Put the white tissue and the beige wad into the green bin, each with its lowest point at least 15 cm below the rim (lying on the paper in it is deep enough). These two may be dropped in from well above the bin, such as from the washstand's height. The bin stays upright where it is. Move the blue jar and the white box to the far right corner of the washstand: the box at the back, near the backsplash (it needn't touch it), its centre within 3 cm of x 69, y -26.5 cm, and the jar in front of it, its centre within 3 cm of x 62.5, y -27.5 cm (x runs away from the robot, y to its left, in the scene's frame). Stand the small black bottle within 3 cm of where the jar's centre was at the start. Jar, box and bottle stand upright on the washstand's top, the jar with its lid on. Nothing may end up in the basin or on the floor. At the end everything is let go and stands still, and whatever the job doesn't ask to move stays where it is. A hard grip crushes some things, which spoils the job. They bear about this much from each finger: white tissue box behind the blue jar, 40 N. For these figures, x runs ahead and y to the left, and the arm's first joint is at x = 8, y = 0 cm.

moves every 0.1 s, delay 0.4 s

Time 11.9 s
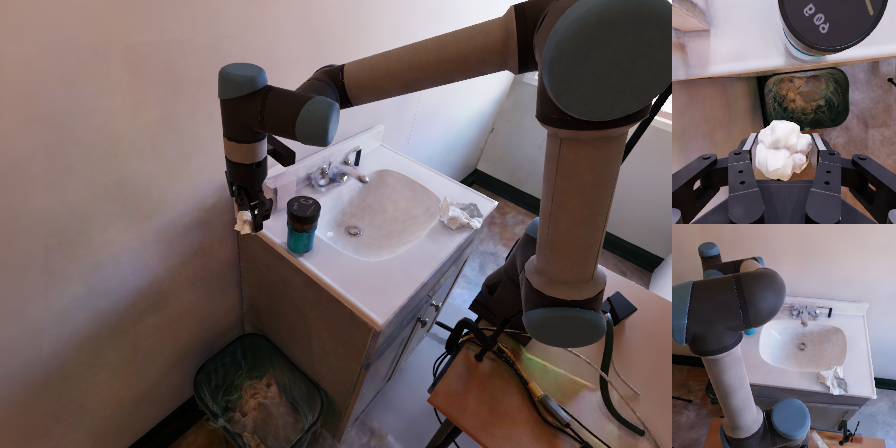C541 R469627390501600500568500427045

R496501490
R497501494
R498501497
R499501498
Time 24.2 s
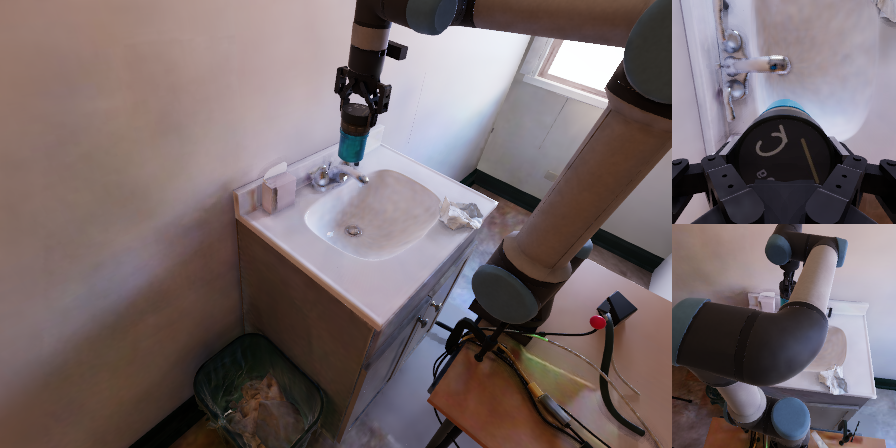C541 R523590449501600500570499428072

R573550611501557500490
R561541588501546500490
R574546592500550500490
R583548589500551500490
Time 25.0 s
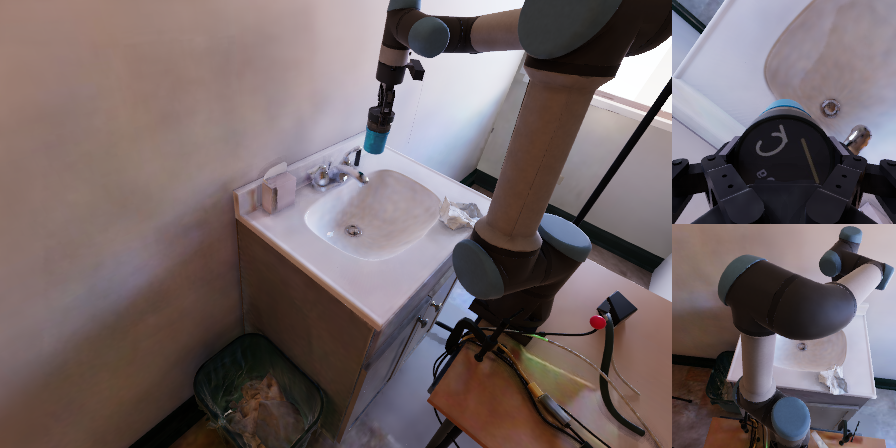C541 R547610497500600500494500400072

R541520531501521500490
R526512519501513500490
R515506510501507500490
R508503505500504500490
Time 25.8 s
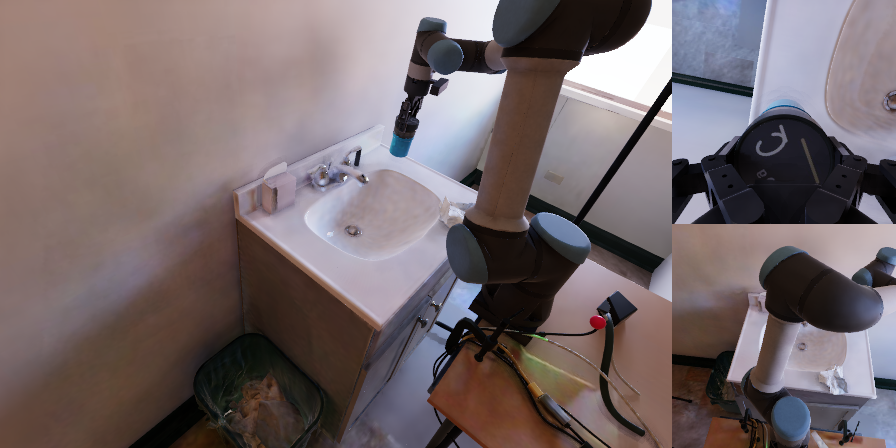C541 R572624519500600500449500414072

hold
hold
hold
hold
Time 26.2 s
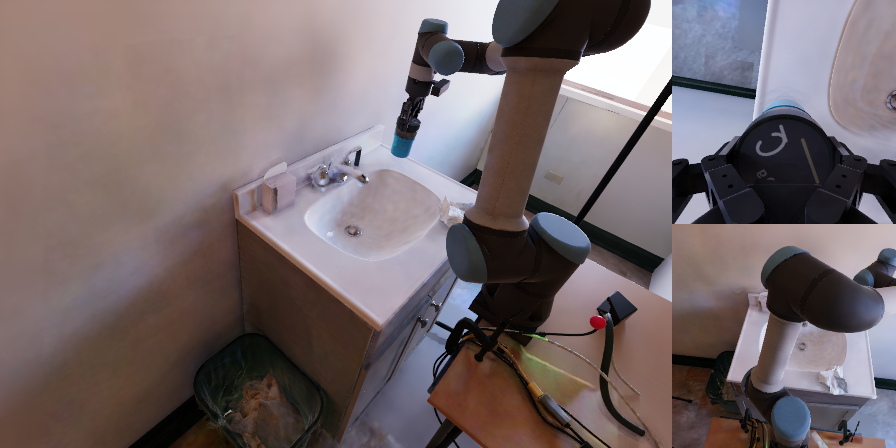C541 R573624520500600500447500415072

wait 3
R499505499
R499511500
R499517500
R499519499
R500519499
R500518498
R500515498
R500513498
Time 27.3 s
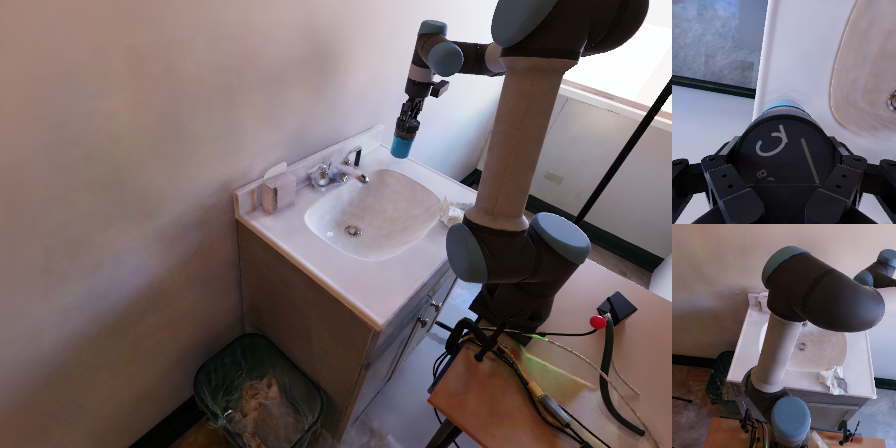C541 R573626520500600500447500415072

R500510498
R500508498
R500506498500500500514
R500505498500500500513
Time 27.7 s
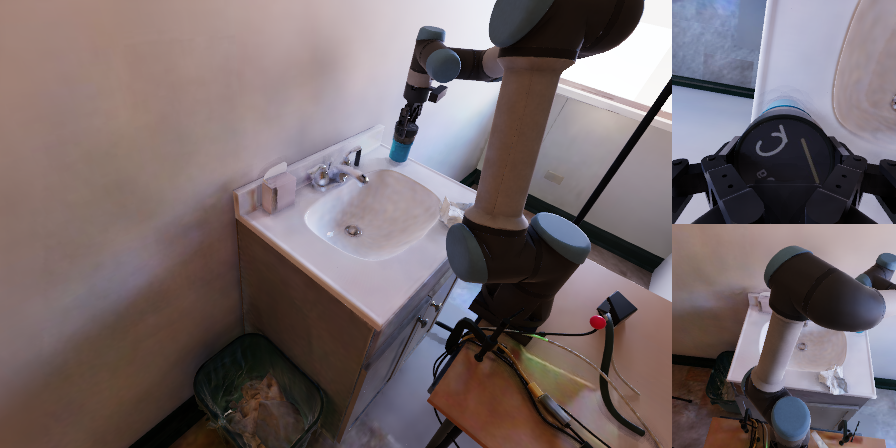C541 R572629520500600500447500415072

R501504498500500500513
R501504498499500500513
R501503498499500500510
R501503498
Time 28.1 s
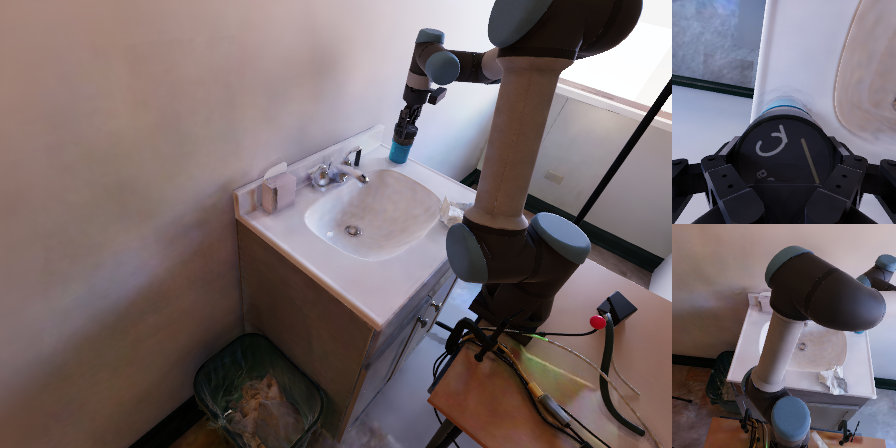C541 R572630520500600500448501415072

R501502498
R501502499
hold
hold
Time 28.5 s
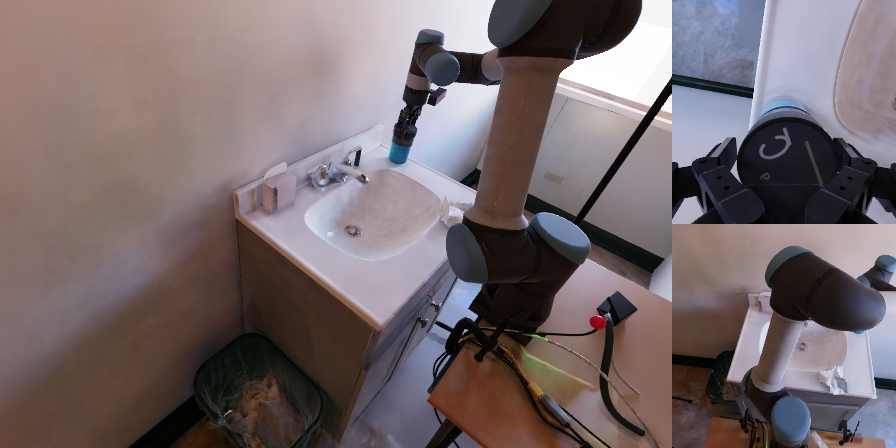C541 R572631520500600500448501415085

hold
hold
R500492500
R500485500
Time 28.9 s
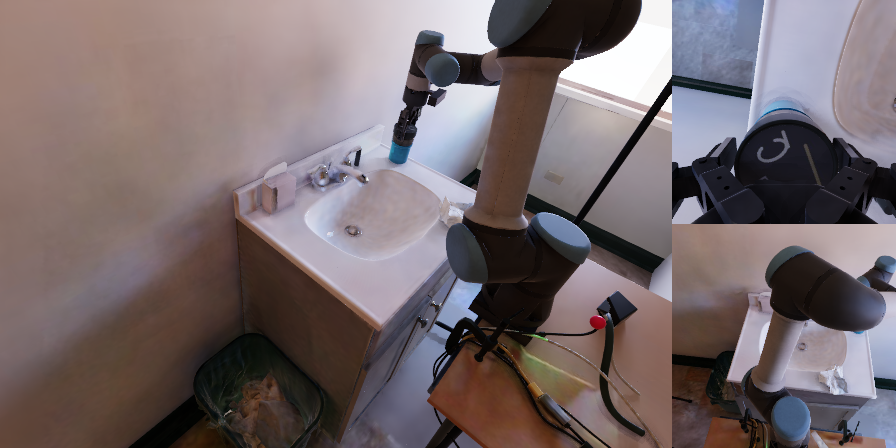C541 R573632519500600500448500415085

R500472500
R500460501
R499449502501500500460
R499443503502500500460
R499453503502500500460
R499464502
R499475502502500500463
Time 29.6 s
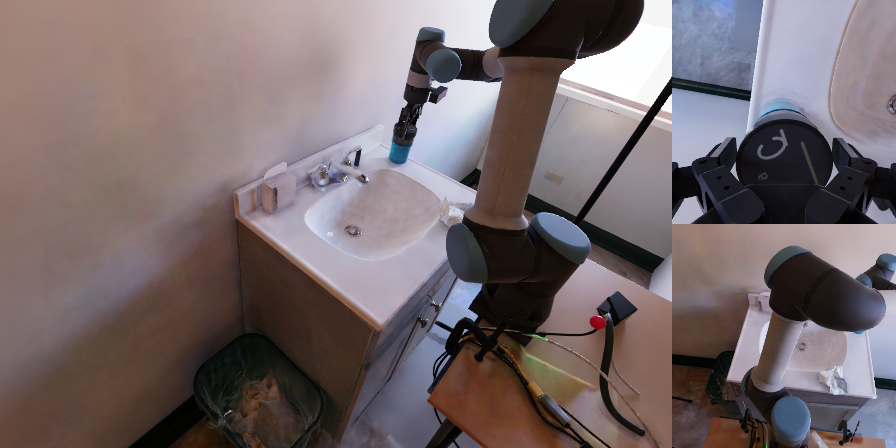C541 R573628519500600498448499415085

R499482502502500500479
R499486502502500500489
R499488502502500501489
R499490502
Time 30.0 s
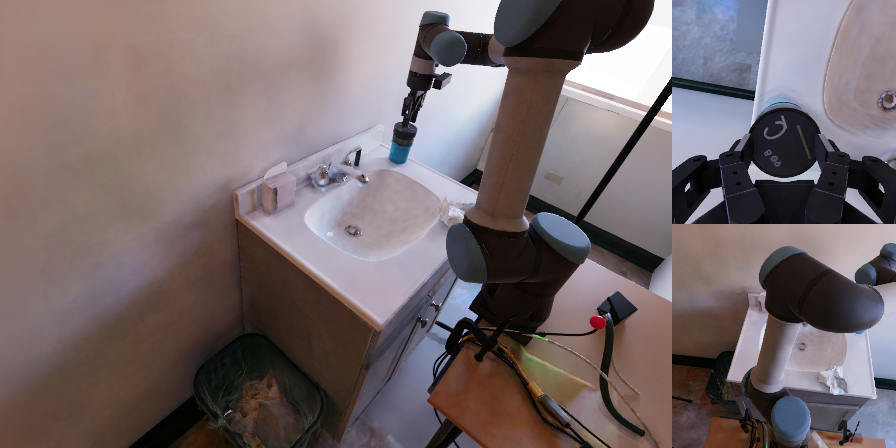C541 R573619519500600498448498415045

R499493501
R500496501
hold
hold
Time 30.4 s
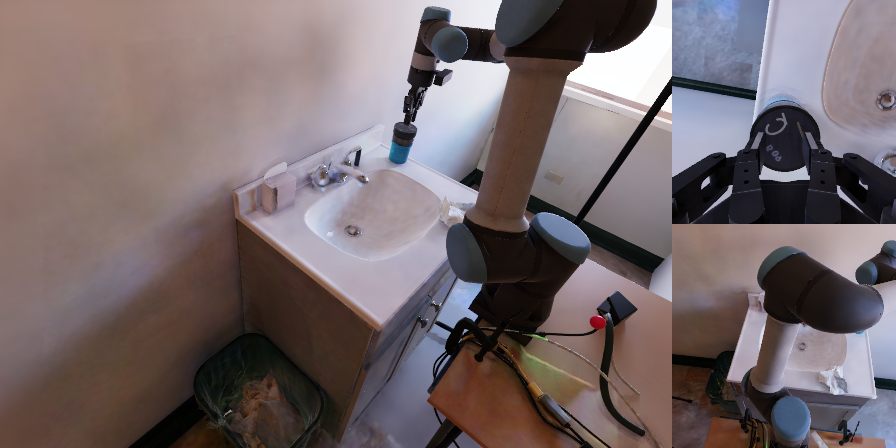C541 R573617519500600499448499415034

R501502500
R501502500
R500502500
R500502500
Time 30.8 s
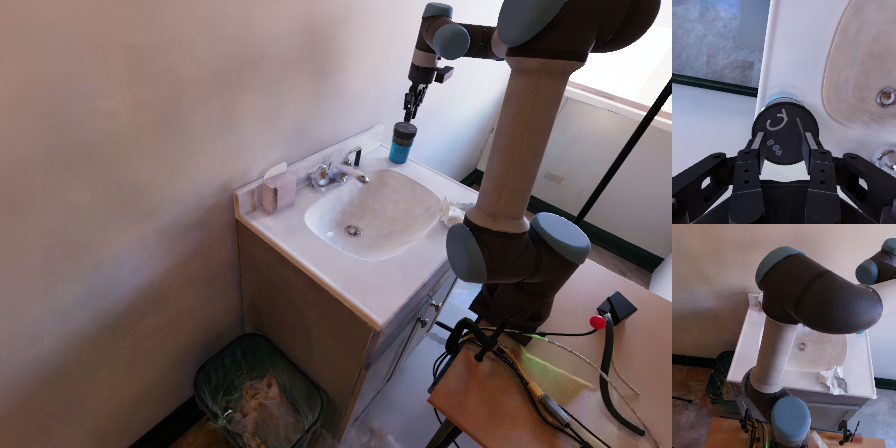C541 R572615520500600500448500415034

R500502499
R500502499
R500502499
R500502499
R500502499
R500502499
R500502500
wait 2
R499502497
R498502488502500504500
R496503475504501508500
R493502460507501514500
R489501445510502519500
R486502431512501523500
R482503421514501525500
R480504415515500526500
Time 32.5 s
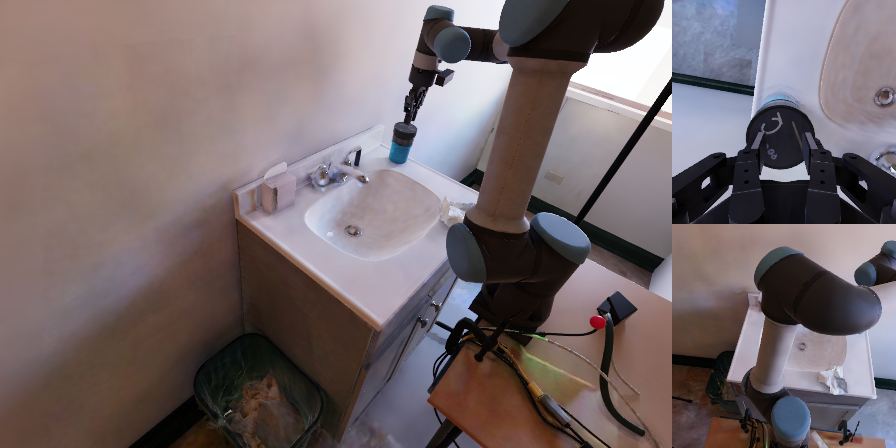C541 R572616517497600500447499415034

R478505415516500525500
R478505419515499523500
R480505430514499520500
R485503446511499515500
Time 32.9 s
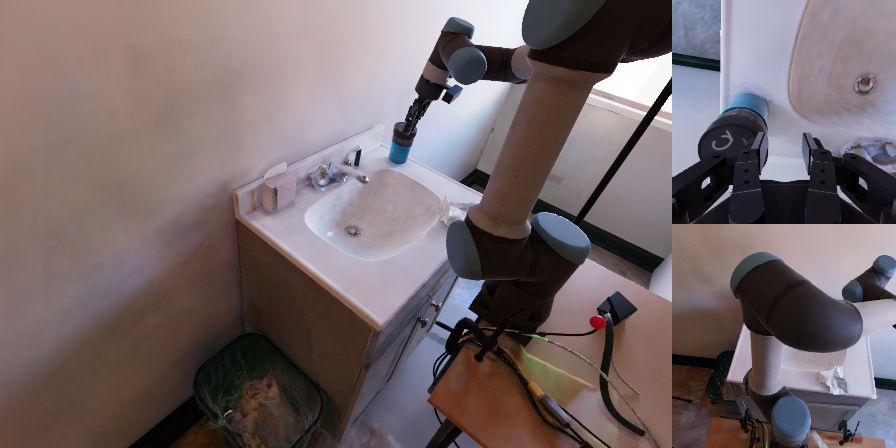C541 R569618502480598509447497415034

R490501465508499510500
R494499479505500506500
R497498490503500503500
R499497495
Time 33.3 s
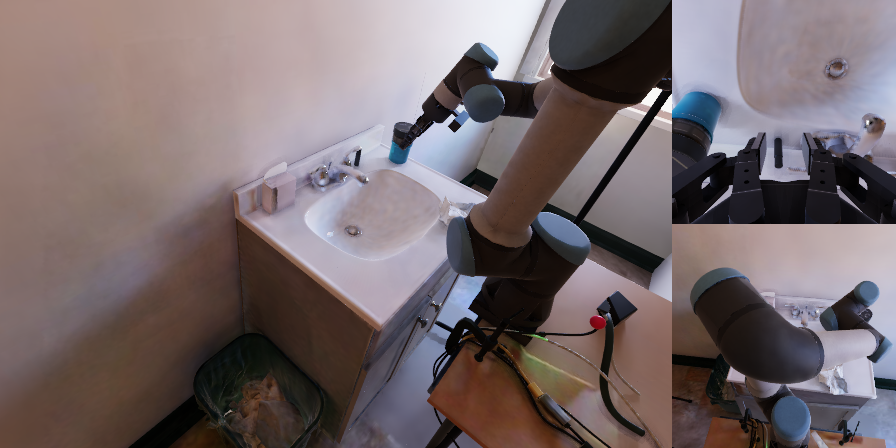C541 R564620483461590520448496415034

R499497498
R500497500
R500497500
R500498501
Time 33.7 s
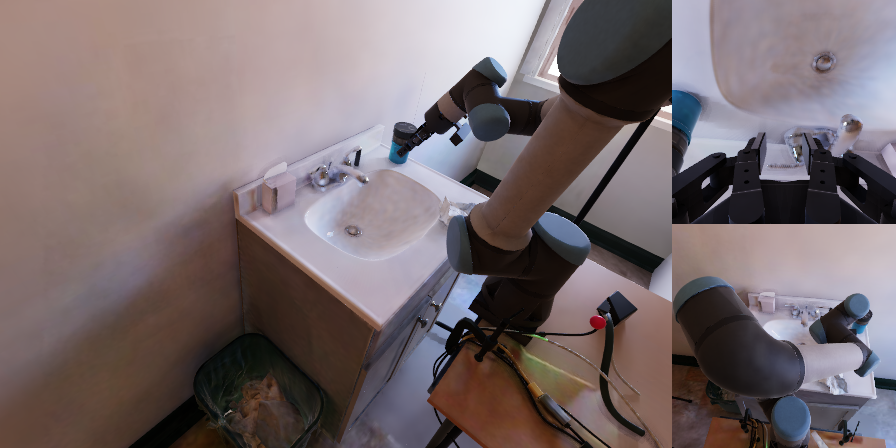C541 R562621476455586523448497414034

hold
hold
R499501503
R495503510501500502500
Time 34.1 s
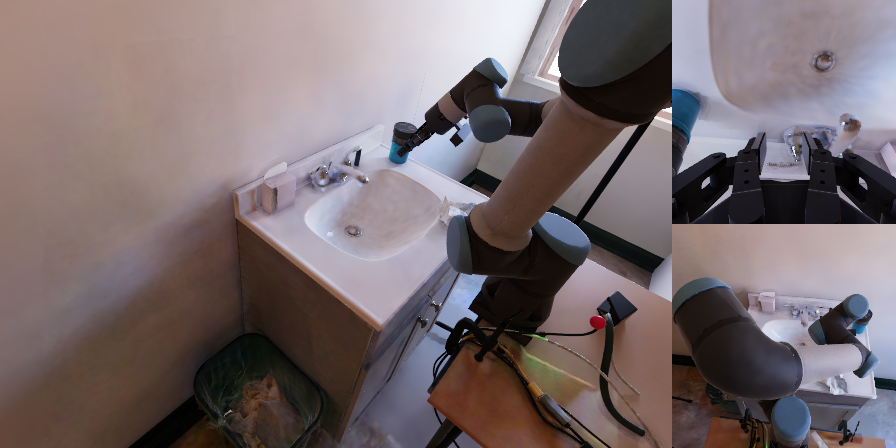C541 R562620475455586524448497414034

R489507521503499504500
R482513533505499507500
R475520543506498510500
R470526550508497512500
R466533552508496513500
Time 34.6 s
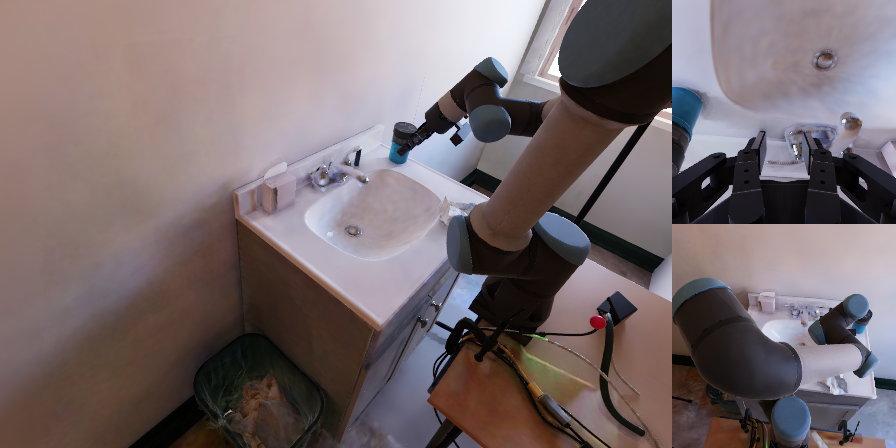C541 R562620476455586525448498414034

R463538550509496514500
R462541545509495514500
R464542537508495514500
R467541529507495513500
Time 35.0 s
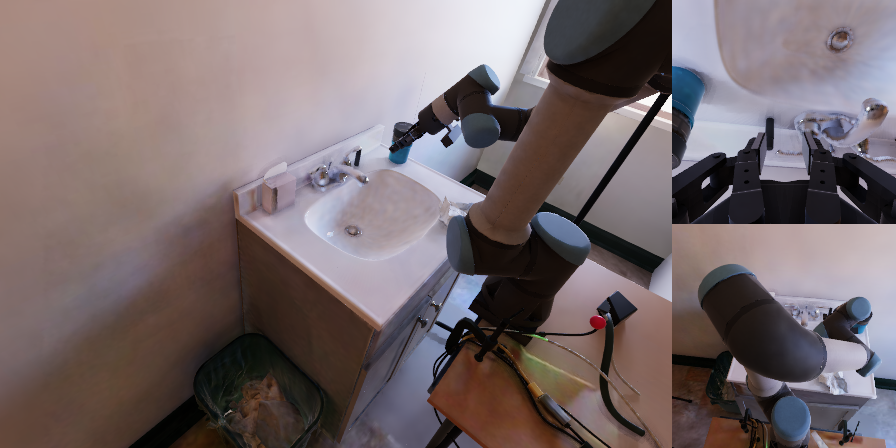C541 R556624487447580530450499414034

R472537521506496511500
R478530513504497508500
R485521508502498505500
R491515504501499503500
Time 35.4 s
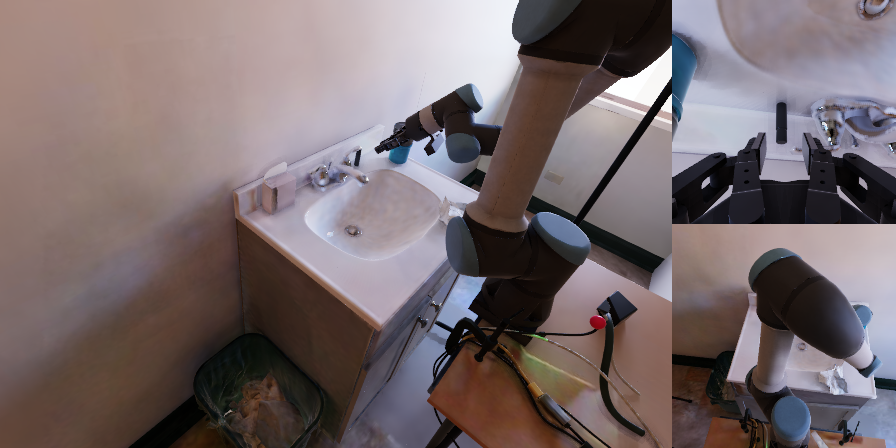C541 R549632497438571533453500412034

R495510502
R497507501
R498506500
R498505500
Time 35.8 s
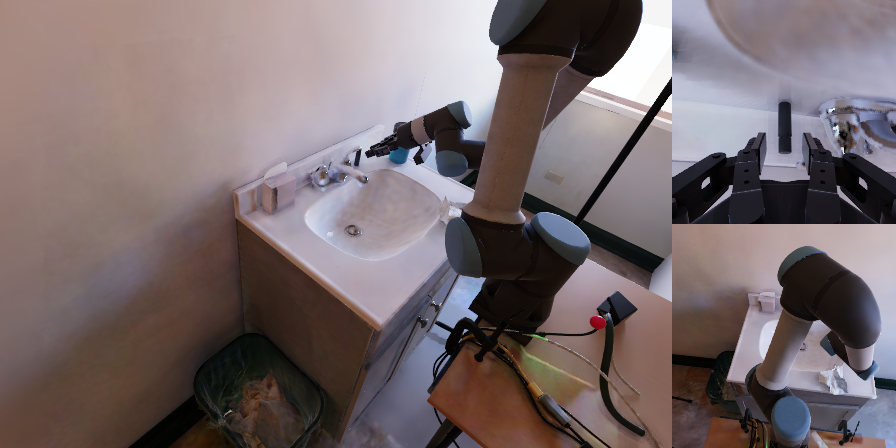C541 R543638501432565535455501411034

R498505500
R498504500
R499502500
hold
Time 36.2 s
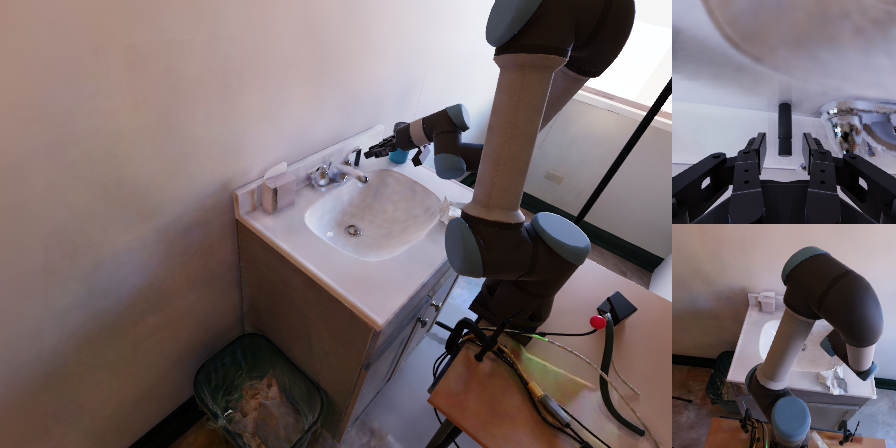C541 R543639501432564535455501411034

hold
hold
hold
R497503502
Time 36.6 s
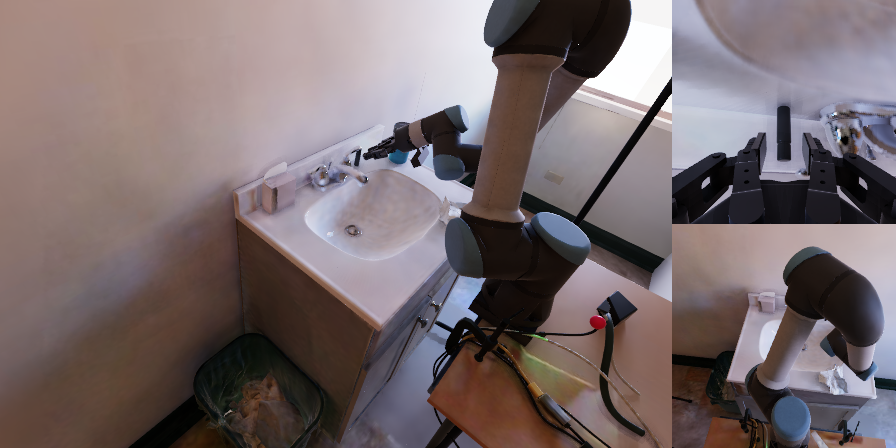C541 R542640501432564534455500411034

R493507504
R489511506
R490511506
R488512506
R487513507
R486515508
R488513507
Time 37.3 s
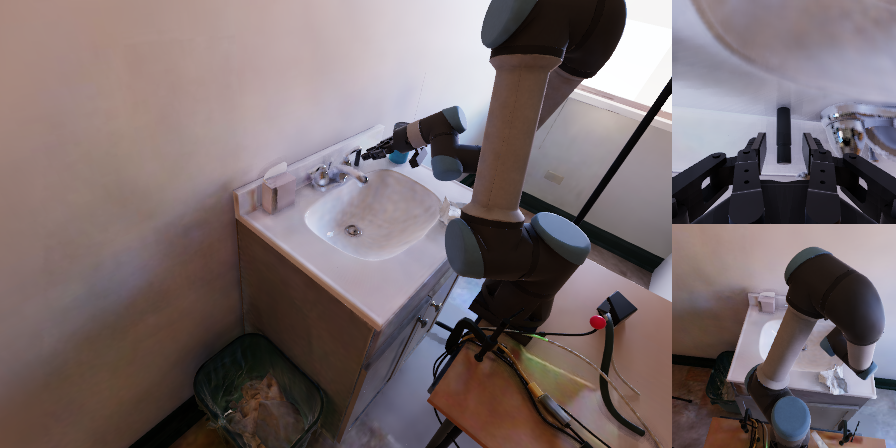C541 R540642502432564534455500411034

R490511506
R491510505
R493508504
R494506503
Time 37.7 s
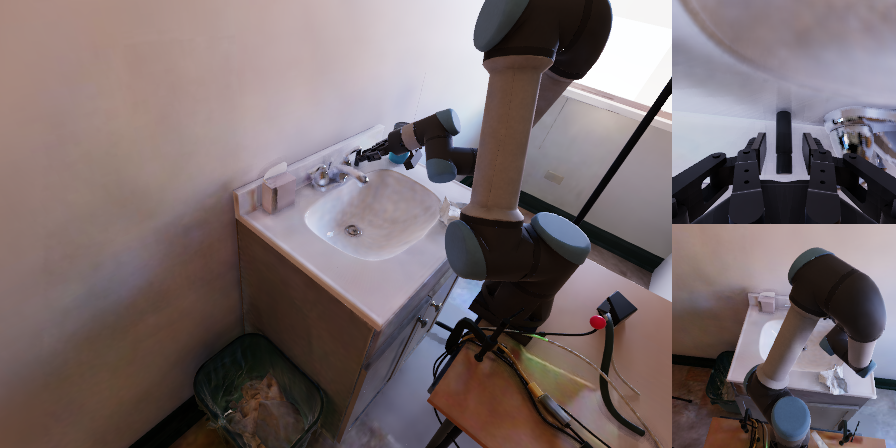C541 R538644503432564534455500411034

R496505502
R497503501
R498502501500500500466
R499501501500500500466
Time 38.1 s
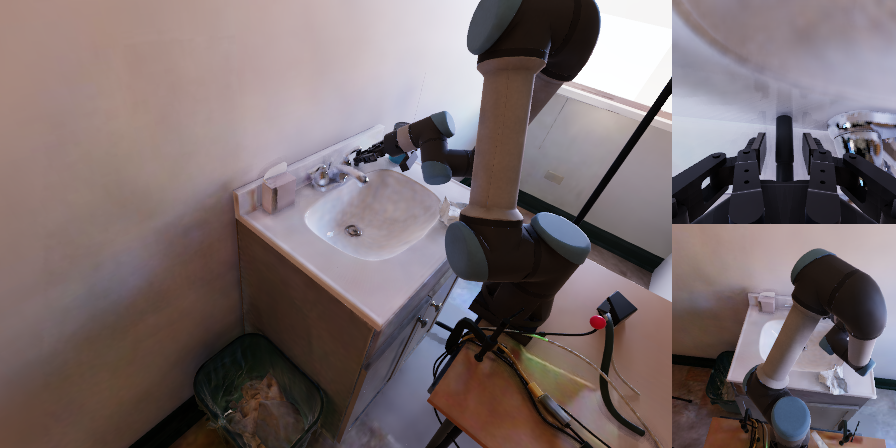C541 R535647505432564534455500411034

R499501500500500500466
hold
R500501500500500500480
R500501500500500500490
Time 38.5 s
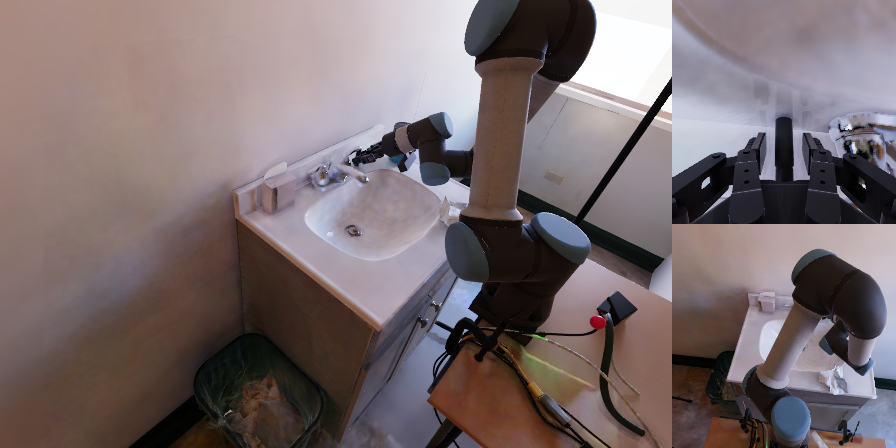C541 R535648505432564534455500411034

R500501500500500500490
R500501500500500500490
hold
hold
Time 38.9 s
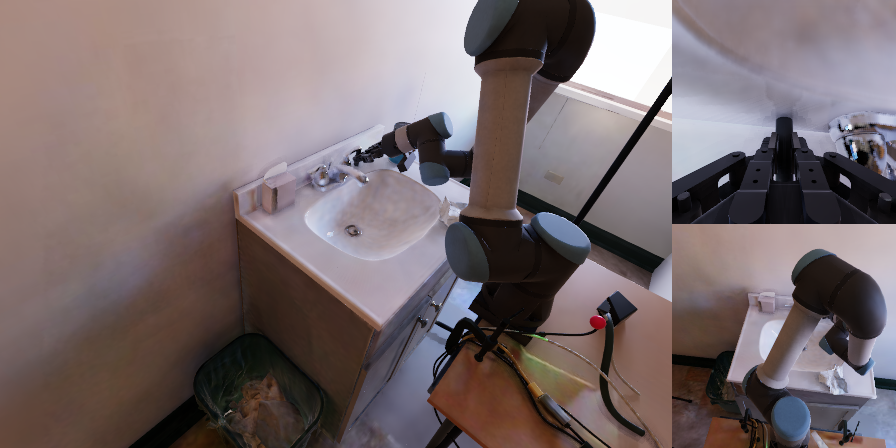C541 R534648505431564534455500411011

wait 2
R501499500
R502498500
R507498502
R512498504
R516498506
R520498508
R519498507
R517498506
R513497504
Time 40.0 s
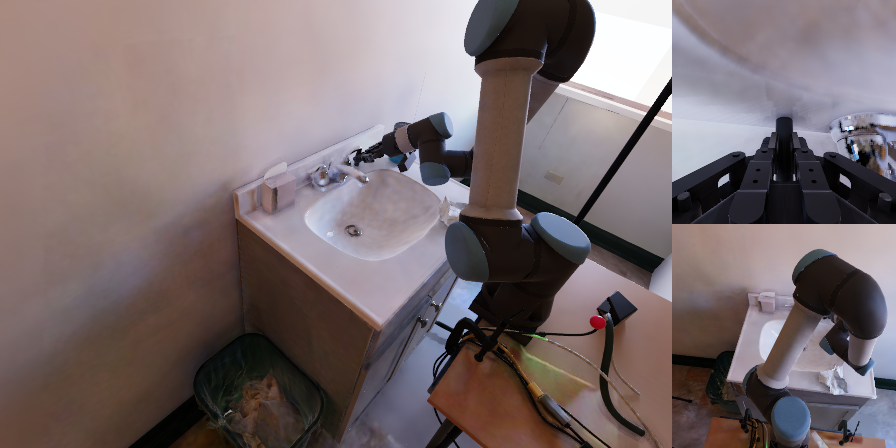C541 R535648506431564534456500410011

R510497503
R507487501
R505477501
R505462493
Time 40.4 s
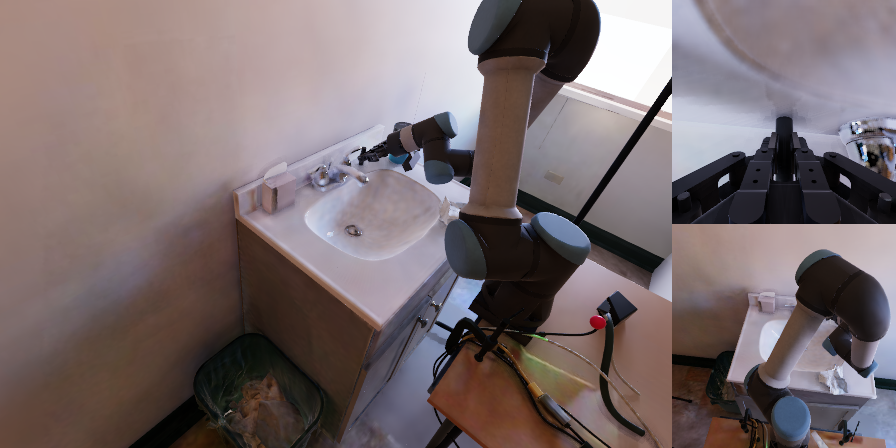C541 R539648507431564534456500410011

R505448487
R505439479
R506434473
R506432468
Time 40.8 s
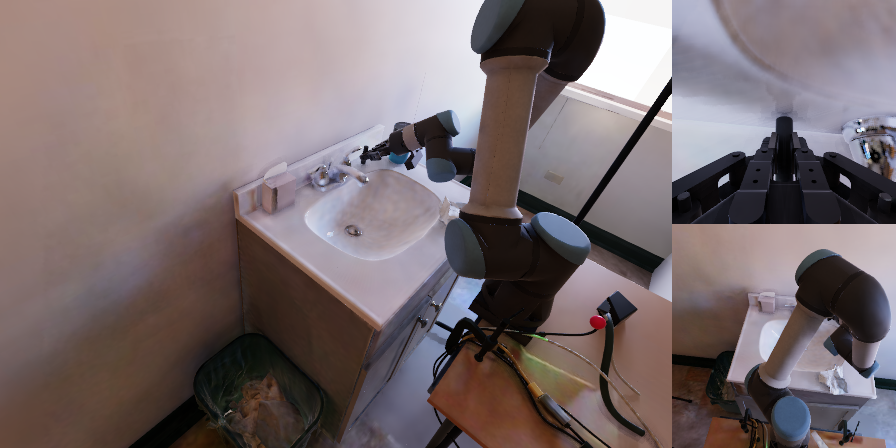C541 R540646508431564534455499410011

R506431465
R506431463
R506431462501500500485
R505447470501500500485
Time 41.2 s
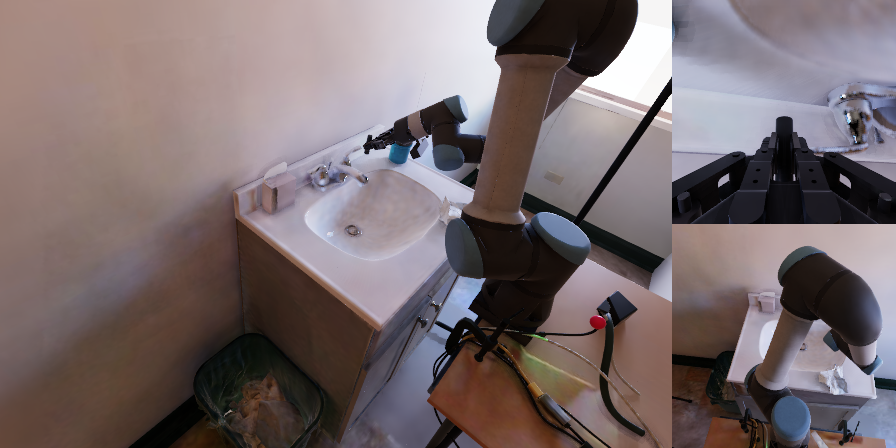C541 R541634504431565534455499411011

R504463478501500500485
R503478487
R502487492
R502492496500500500490
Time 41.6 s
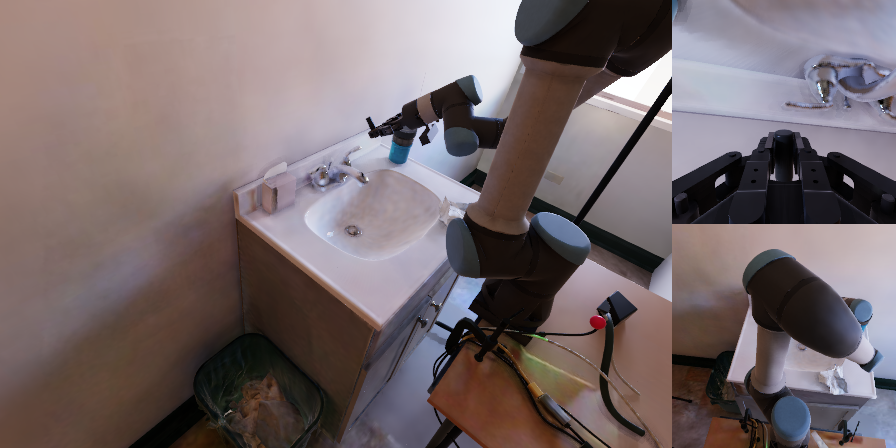C541 R542618496432565534455499411015

R502495497500500500490
R501496498500500500490
R501498499
hold
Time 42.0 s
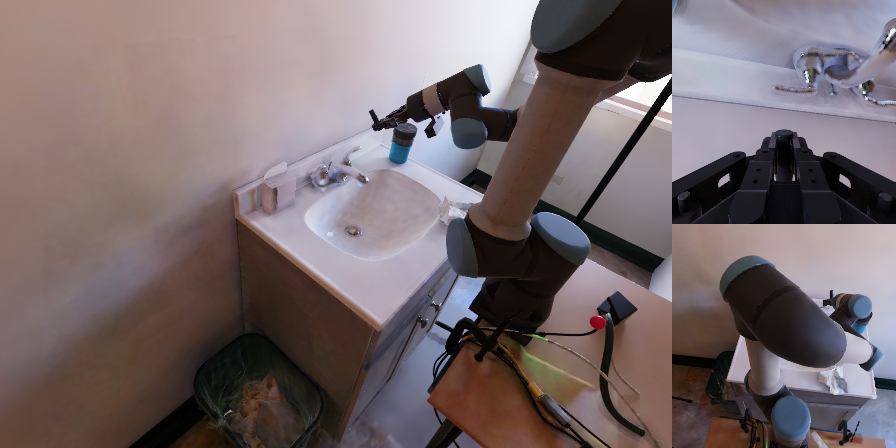C541 R543612492432565534455500411010

hold
hold
R491505494500497500490
R468515474500490500490
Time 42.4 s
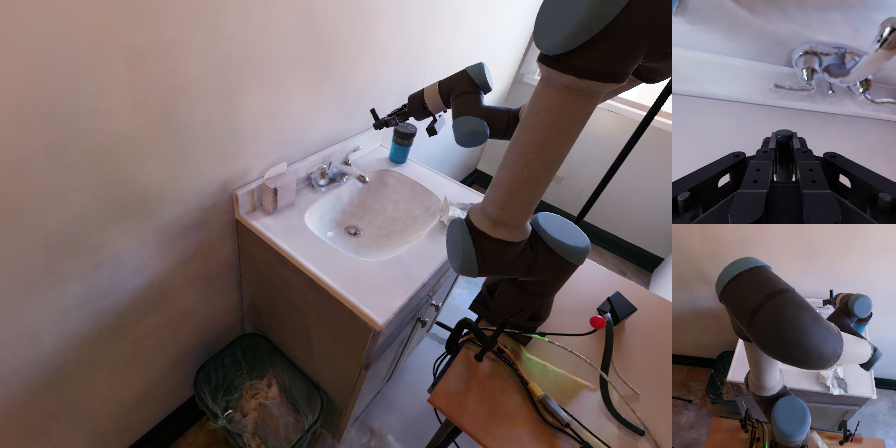C541 R543610491432565534455499411010

R437529443500480500490
R406546404500469500490
R418542413500473500490
R406551381499466500490
R432540407499474500490
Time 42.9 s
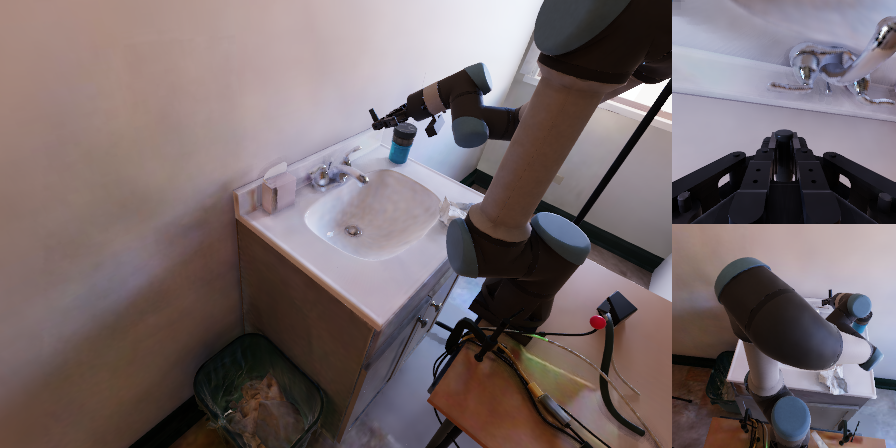C541 R541611489431564532458500409010

R426547376499468500490
R447537402499475500490
R445543374499469500490
R461534402499477499490
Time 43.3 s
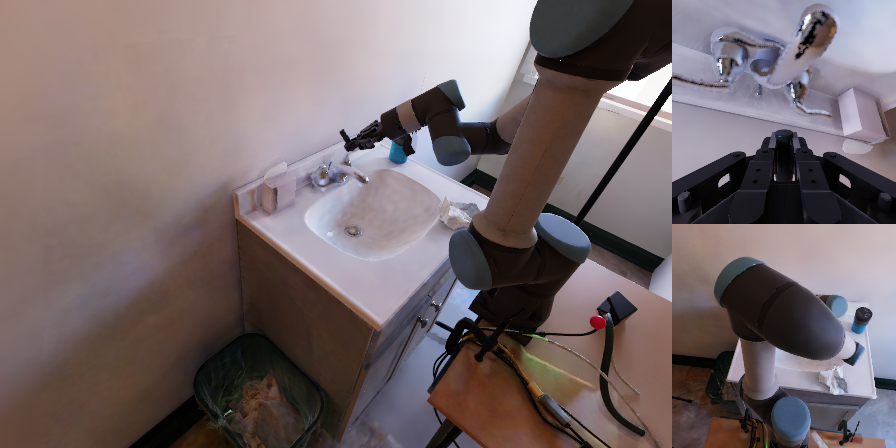C541 R520620468425564516480501402010

R463538382499473499490
R470537380499473499490
R479530404499478500490
R486525420499482500490
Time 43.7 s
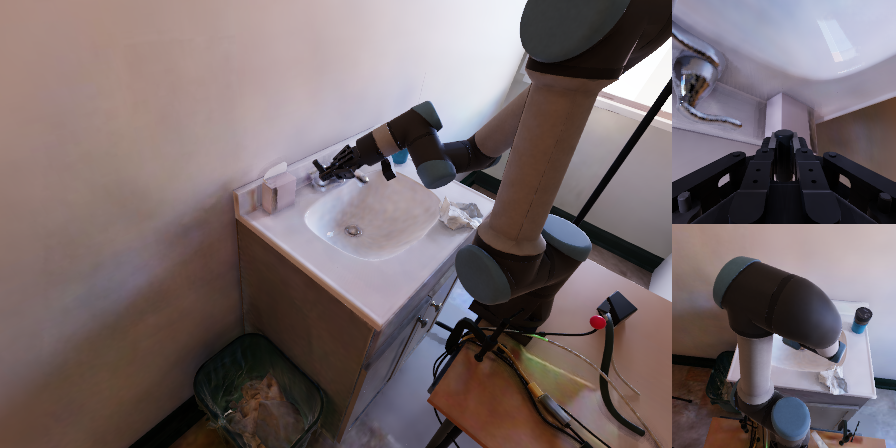C541 R505629442423564498503500400010

R493517448499488500490
R496512468499493499490
R498508482500496499490
R499506491
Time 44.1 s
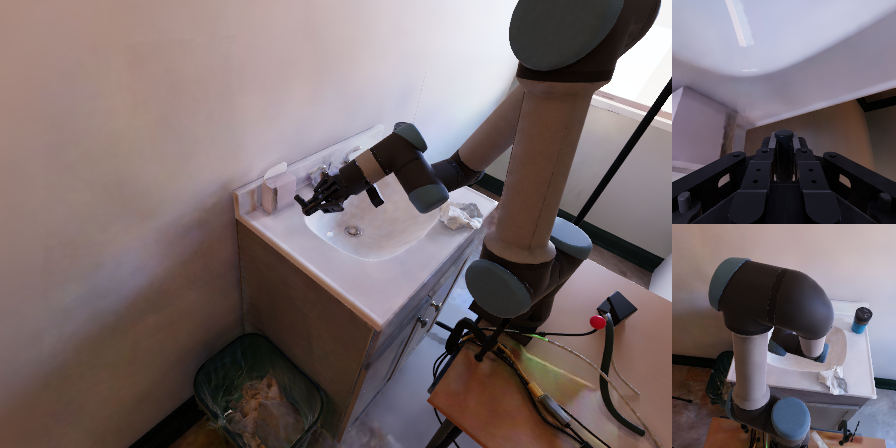C541 R498637416425564482524500403010

R500505495
R500505497
R500505498
R500504499
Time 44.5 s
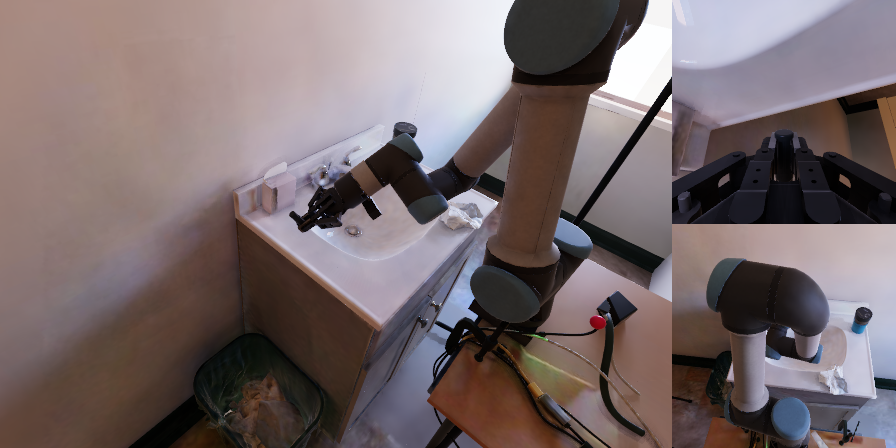C541 R496639407427564476531500405010

R500502500
hold
hold
hold
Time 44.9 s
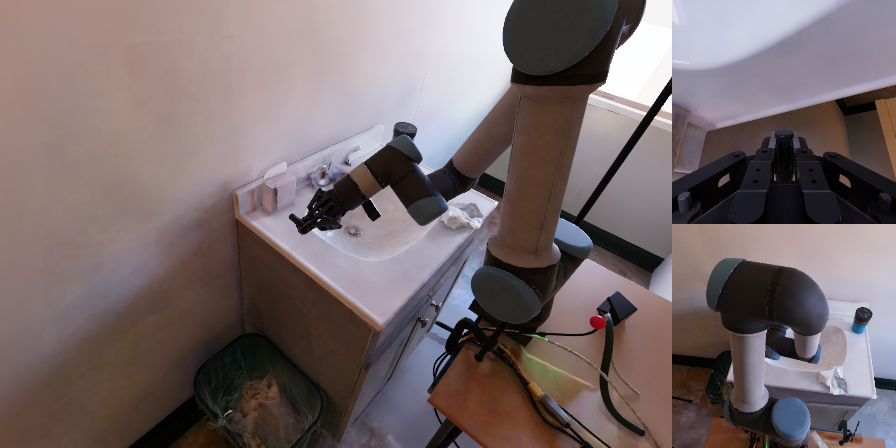C541 R496640406427564476532500405010

hold
R499499501
R497501501501499499490
R495503502502497497490
R492506502503494494490
R489508502505491491490
R486509501506488489490
R484508500508485487490
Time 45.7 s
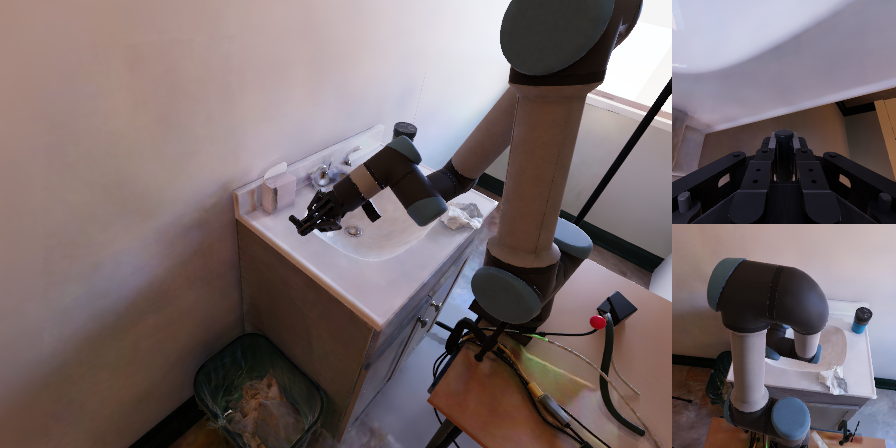C541 R496641406428565475532500405010

R484505498509482485490
R484502495510479483490
R486497492510477482490
R489491488511474481490
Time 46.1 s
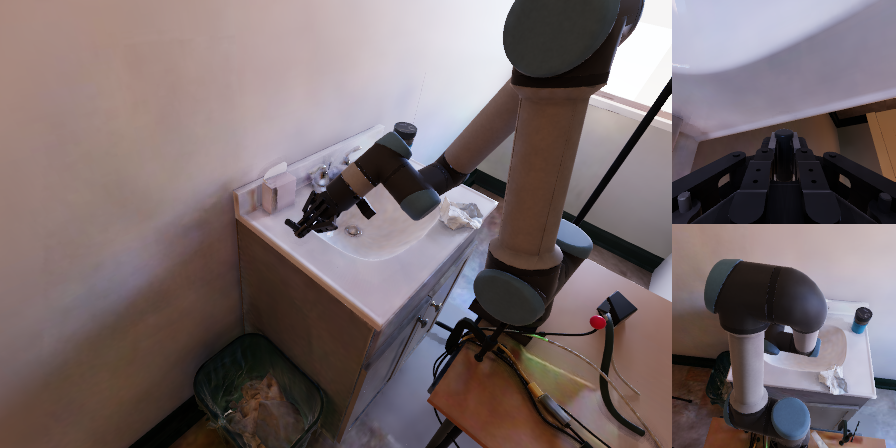C541 R494643406434570473538500408010

R492485485511472481490
R496479482510471481490
R501474480510470481490
R505468478509469482490
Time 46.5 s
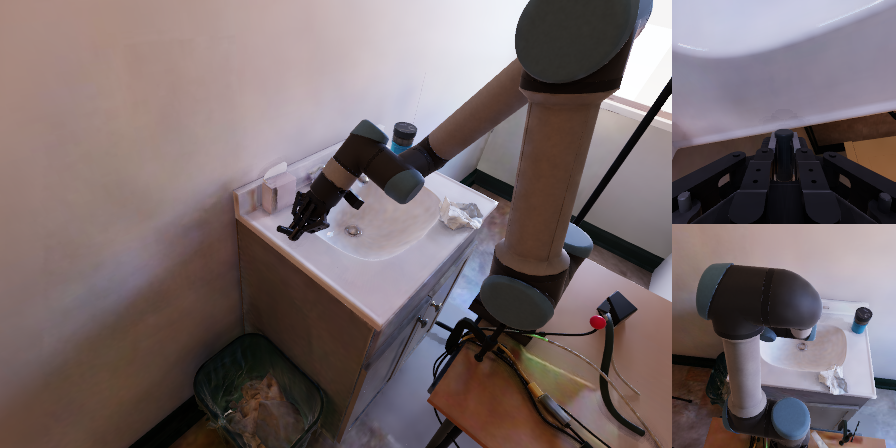C541 R491646405450581469553500415010

R508464477508469483490
R511461477507470484490
R513459478506472485490
R514460480505475487490
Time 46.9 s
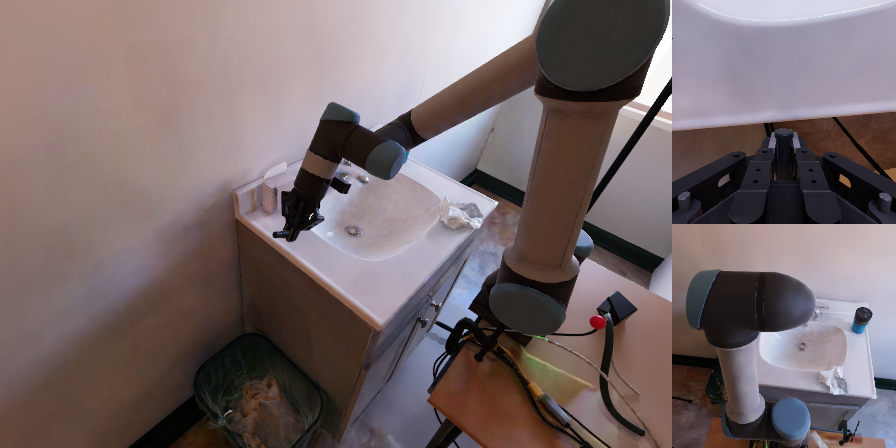C541 R490642401475591466573495432010

R513462483505478489490
R512467486504482491490
R509474490503486494490
R505481493502491497490
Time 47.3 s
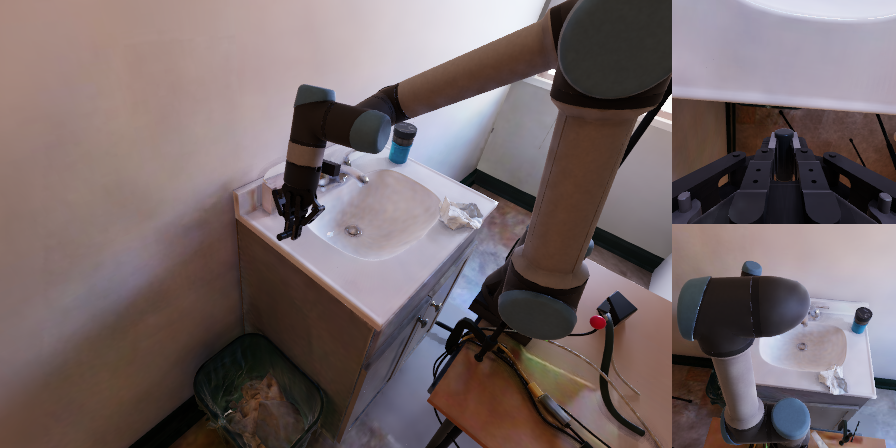C541 R492635396494594467585488449010

R502487496501495499490
R500490498
R499492499
R499493499
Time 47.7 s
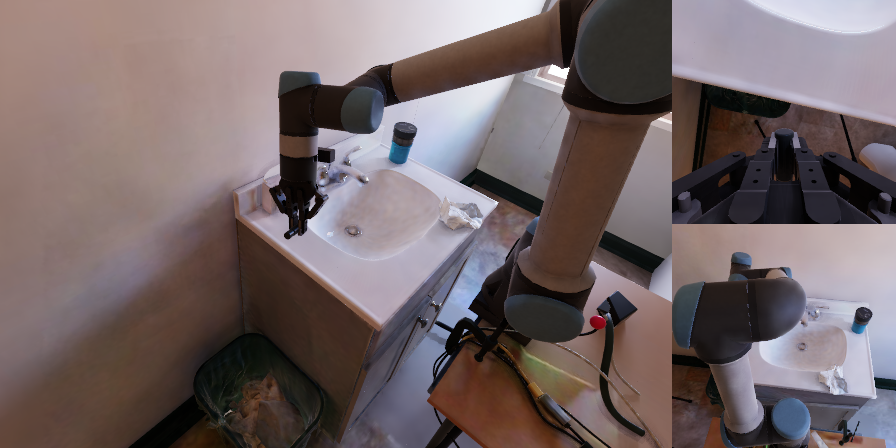C541 R495629392507595470591481462010

R499494500
R499496500
R500498500
hold
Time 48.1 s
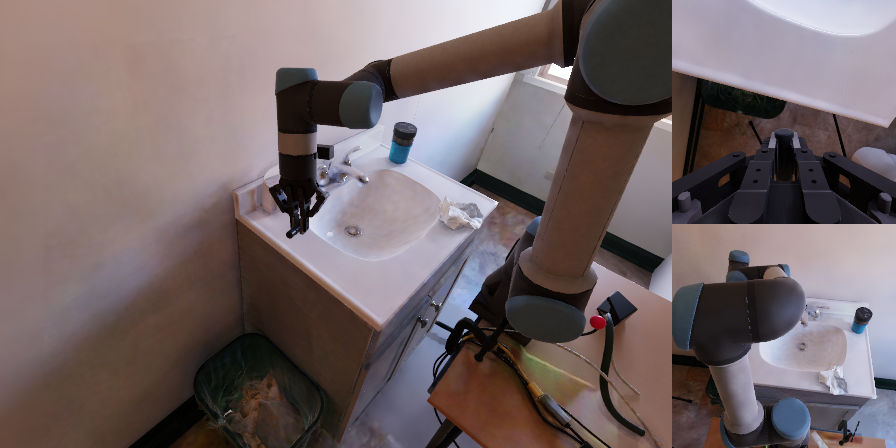C541 R496627391509595471592480465010

hold
hold
hold
hold
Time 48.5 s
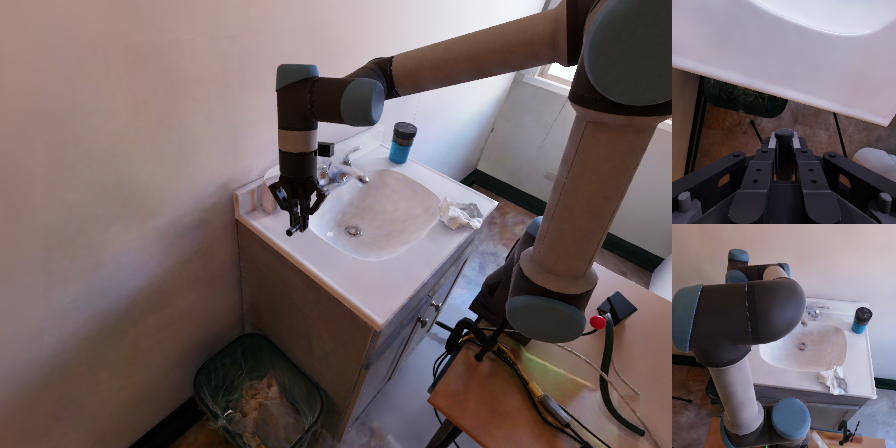C541 R496626391509595471592481465010

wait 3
R501502500500499499490
R503505500501495497490
R507510501501489494490
R512516501501482490490
R516521502501474485490
R521524503501466481490
R525526505500459477490
R528526507498452474490
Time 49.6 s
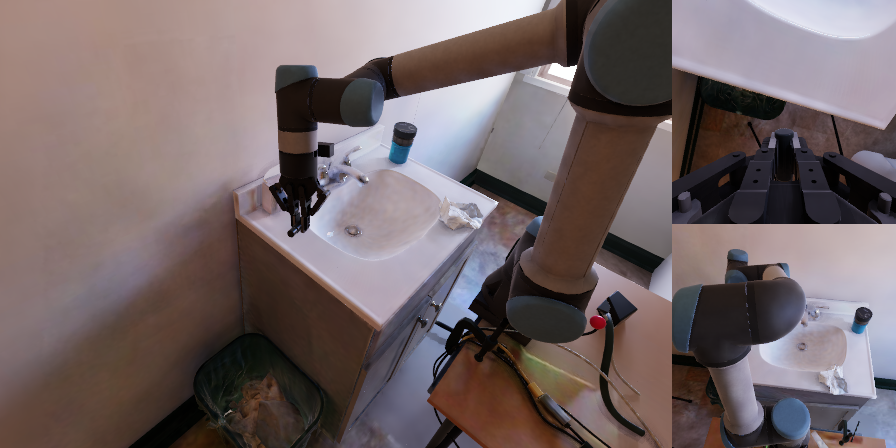C541 R497626391511595472593480468010

R529524509495446470490
R528521512491441466490
R525517515487437462490
R521512517483435459490
